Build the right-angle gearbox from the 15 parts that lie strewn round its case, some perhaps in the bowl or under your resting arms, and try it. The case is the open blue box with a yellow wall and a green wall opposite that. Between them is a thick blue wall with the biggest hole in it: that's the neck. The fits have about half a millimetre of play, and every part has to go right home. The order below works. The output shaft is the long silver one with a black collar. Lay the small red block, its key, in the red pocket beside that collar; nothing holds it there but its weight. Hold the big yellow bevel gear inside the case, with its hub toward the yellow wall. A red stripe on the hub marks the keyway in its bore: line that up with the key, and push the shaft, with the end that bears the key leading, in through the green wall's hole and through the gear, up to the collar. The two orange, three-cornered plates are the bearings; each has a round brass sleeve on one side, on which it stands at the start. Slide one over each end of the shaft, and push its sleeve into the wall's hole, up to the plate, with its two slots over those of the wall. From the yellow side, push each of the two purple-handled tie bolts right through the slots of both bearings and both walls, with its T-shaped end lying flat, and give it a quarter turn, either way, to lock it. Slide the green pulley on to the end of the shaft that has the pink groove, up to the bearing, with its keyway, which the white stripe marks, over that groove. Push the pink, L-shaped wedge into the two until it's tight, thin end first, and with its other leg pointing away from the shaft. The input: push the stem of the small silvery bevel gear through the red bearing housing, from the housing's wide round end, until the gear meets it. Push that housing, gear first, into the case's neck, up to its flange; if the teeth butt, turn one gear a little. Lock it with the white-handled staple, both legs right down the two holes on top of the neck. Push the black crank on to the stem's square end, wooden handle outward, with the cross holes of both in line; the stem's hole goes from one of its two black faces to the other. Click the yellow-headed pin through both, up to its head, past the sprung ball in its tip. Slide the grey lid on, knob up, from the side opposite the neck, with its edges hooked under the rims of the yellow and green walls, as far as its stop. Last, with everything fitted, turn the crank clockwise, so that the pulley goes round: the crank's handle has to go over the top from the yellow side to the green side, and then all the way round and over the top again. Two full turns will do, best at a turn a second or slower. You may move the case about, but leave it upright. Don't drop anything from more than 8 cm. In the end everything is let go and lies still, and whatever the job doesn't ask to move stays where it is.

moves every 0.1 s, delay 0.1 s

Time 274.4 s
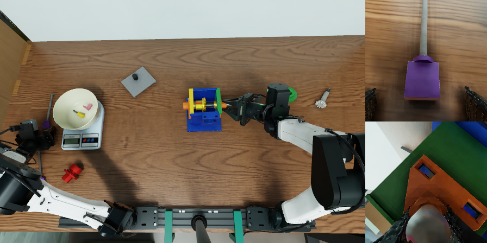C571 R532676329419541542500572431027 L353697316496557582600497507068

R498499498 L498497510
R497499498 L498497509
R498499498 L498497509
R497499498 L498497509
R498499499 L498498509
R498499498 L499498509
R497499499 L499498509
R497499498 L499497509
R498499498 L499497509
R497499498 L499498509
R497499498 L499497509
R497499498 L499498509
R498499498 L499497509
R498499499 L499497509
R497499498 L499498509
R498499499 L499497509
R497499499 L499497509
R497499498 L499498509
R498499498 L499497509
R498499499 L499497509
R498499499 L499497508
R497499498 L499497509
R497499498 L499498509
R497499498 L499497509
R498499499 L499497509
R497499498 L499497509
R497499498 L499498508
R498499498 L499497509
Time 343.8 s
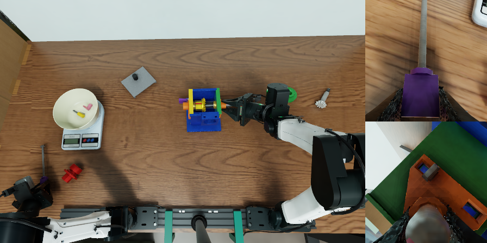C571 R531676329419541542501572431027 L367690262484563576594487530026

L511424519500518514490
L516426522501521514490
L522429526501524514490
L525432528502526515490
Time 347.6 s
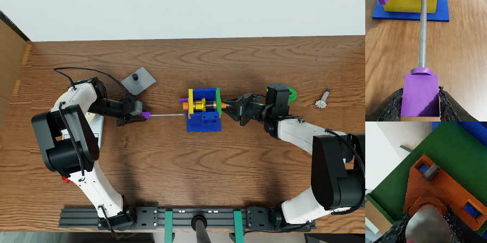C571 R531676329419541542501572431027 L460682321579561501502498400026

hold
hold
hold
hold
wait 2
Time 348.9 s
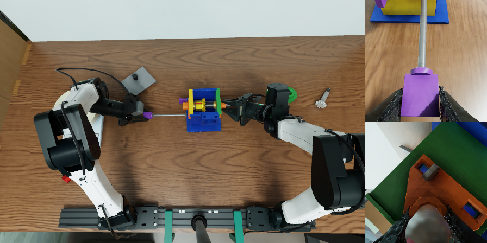C571 R531676329419541542501572431027 L461683321580560500501499400026

hold
hold
hold
L500499501
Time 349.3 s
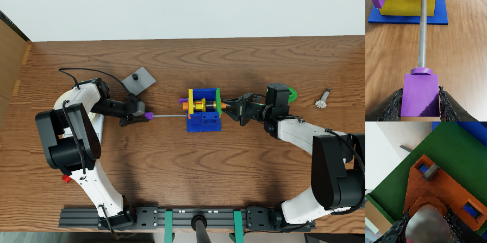C571 R531676329419541542501572431027 L462683321580559499500498400026

L500499501
L500499501
hold
hold
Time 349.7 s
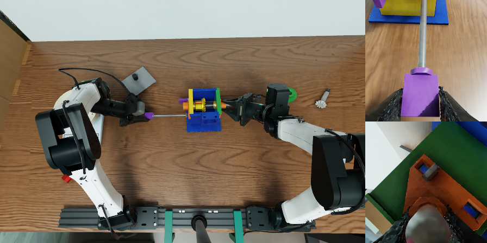C571 R531676329419541542501572431027 L462683321580559499501498400026

hold
hold
hold
hold
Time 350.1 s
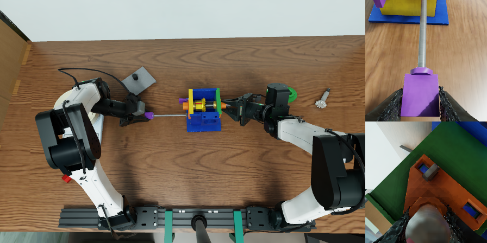C571 R531676329419541542501572431027 L462683321580559499501497400026

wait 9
L500498500
L500498500
L501498500
L503498500
L504498500
L505498500
L506498499
L508498498499500499490
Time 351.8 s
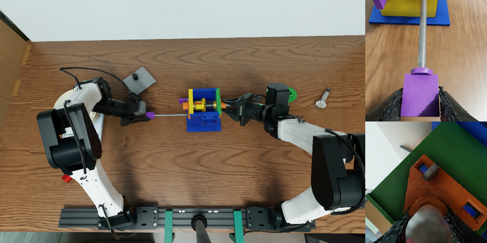C571 R531676329419541542501572431027 L463684322580560499501498400026

L511498498
L500500500500500500490
hold
L500500500
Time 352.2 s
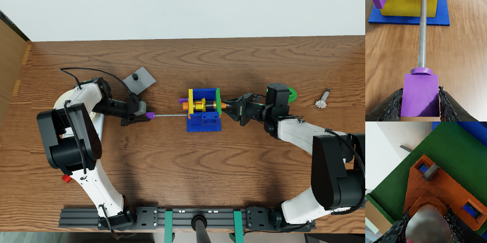C571 R531676329419541542501572431027 L463684322580560499501498400026

hold
L498500500
L497500499499499500490
L496499497
L495499496497499500490
L496499496
L497500497
L496500499
L496500499
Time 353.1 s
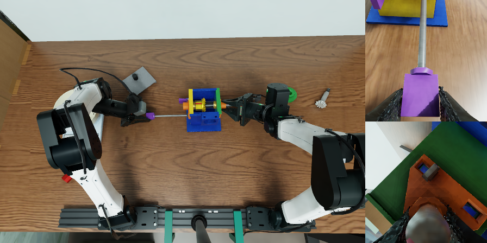C571 R531676329419541542501572431027 L463684321581559498501496400026

L496500499
L496500499
L496500499
L496501500
L496501501
L497501501
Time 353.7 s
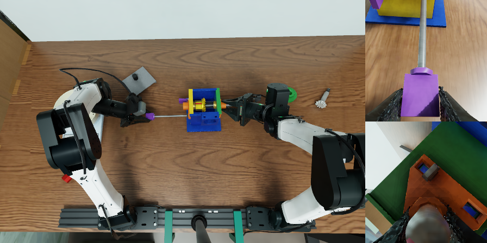C571 R531676329419541542501572431027 L463683321581559498501495400026

L498501501
L498501501
L498501501
L498501501
L497501501
L498501501
L498501501
L498501501
L498501501
L498501501
L498501501
L498501501
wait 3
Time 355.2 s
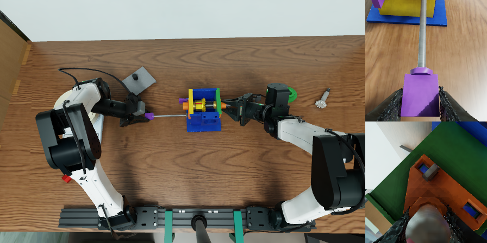C571 R531676329419541542501572431027 L462683321580559498501495400026

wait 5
L501499500
L502499500
L503499500
L505499500
L506499500
L507499500
L508499500
